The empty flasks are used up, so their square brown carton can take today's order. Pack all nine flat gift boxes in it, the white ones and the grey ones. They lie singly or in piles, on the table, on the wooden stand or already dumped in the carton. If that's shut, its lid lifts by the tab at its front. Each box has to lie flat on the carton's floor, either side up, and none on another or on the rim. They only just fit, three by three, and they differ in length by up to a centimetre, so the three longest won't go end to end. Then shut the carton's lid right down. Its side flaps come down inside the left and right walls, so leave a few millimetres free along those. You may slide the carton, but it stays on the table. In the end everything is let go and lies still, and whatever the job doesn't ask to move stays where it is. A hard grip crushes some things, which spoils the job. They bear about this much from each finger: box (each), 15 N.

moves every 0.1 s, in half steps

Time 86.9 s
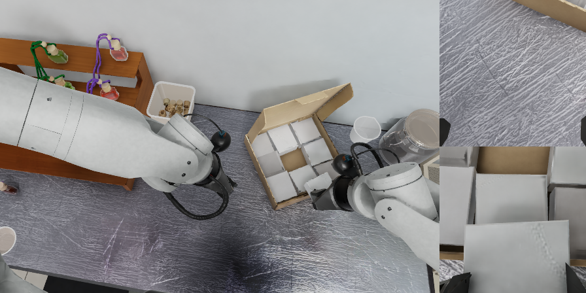C566 R560682303486593533593501537056e616599219 L497671307521595521571500430081e419562290

R467486584504510500500
R477488556504506500500e482530547
R492492527
R495496512
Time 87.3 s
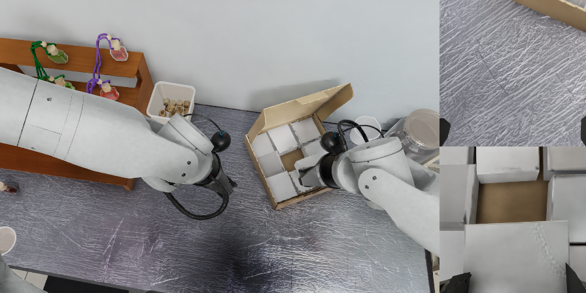C566 R556680313487593535594501533056e613605228 L497671307521595521571500430081e419562290

hold
hold
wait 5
R493508517506500500500
R485514535514500503500
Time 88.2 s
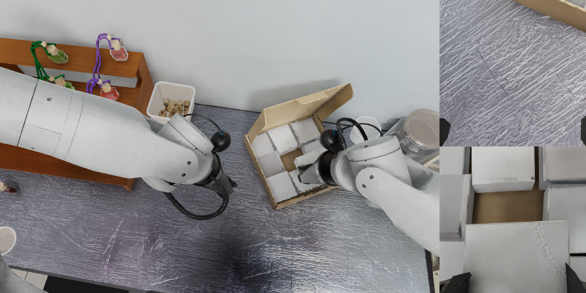C566 R555681316487591539594499533056e613606229 L497671307521595521571500430081e419562290

R476524546519502508500
R476530552521502510500
R477538540515502507500
R483542531512502505500
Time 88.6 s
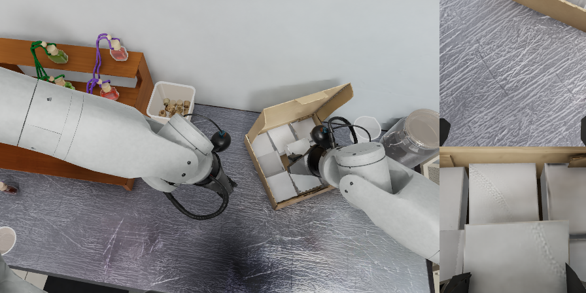C566 R552685326484585551595499532056e611610232 L497671307521595521571500430081e419562290

R491540513506500504500
R498536498
R501520492
R499508490
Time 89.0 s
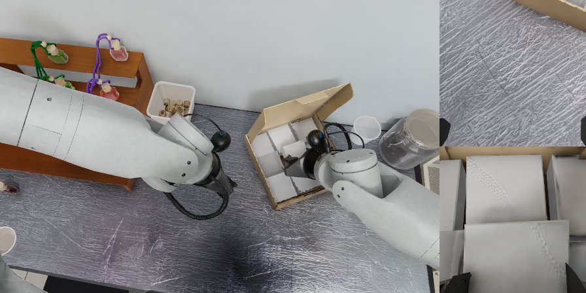C566 R551691327482583553595500531056e609613232 L497671307521595521571500430081e419562290

R503502488
R503502484
R501502484
R499502486
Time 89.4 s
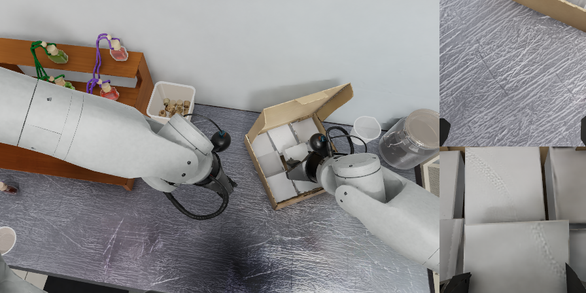C566 R552691325482583553595500531056e610612231 L497671307521595521571500430081e419562290

R499502492
R498502494
R498504500488498495500
R496508504475498492500
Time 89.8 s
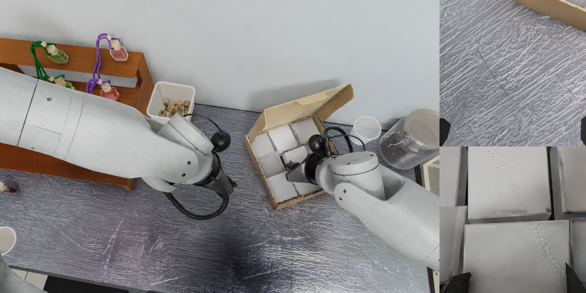C566 R551693323484587547595501532056e609613232 L497671307521595521571500430081e419562290

R497508514475498492500
R499512518479498490500
R501516512488500495500
R499516508e496488522
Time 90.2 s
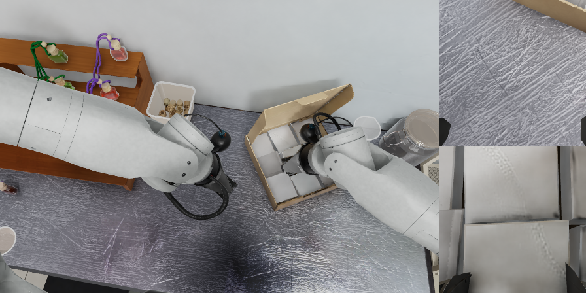C566 R550696325487593535594501533056e605614240 L497671307521595521571500430081e419562290

R504514502500500500514e501484512
R504504500500500498506
hold
hold
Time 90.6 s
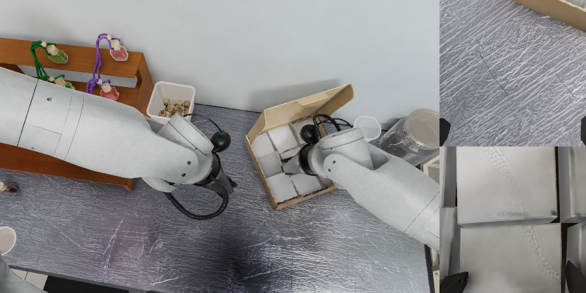C566 R551697325488593535595500532063e606613242 L497671307521595521571500430081e419562290

hold
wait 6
R502474500
R502448500
R502408502506500500500
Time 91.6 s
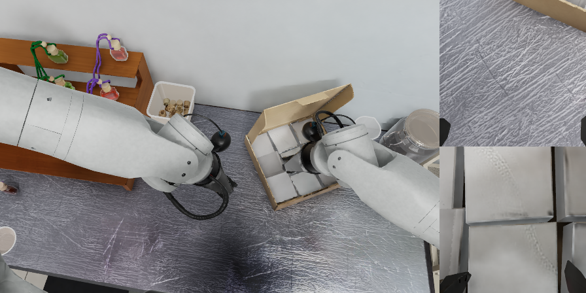C566 R551690324488593535595500532062e607610240 L497671307521595521571500430081e419562290

R502386500508498503500
R504368494514498505500
R509360491520500506500e534440455
R507360493520500506520e530440456
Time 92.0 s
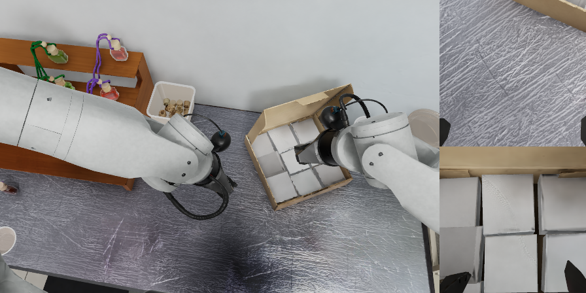C566 R552665322484589543595501532066e613601234 L497671307521595521571500430081e419562290

R504360498520500504520
R494376528520500504511
R485394555518500503500
R476424576512500503500
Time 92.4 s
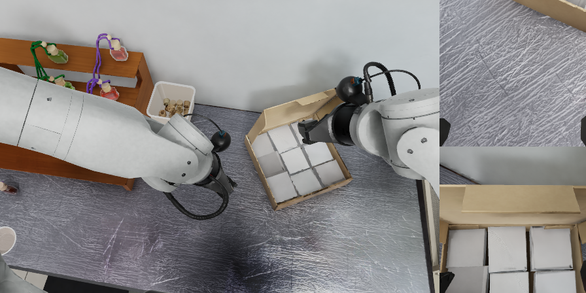C566 R550642329482583553595500532081e614595234 L497671307521595521571500430081e419562290

R475442588510500503500
R473470584508500503500
R478488578506500502500
R482522551e481490537
